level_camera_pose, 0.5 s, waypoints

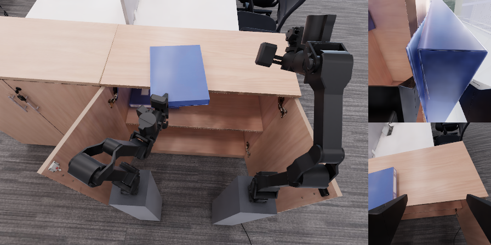R 312 480 497, 0 66 75, 98 14 -13, 86. L -56 707 498, 30 5 95, 3 -100 5, 32. Camera 1152, 2 88 48, 100 -2 0
R578620374500566575598514487086 L486677374530505595503400505032

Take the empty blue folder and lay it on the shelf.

R562622364489561578571560463086 L496657371536523590502403524000
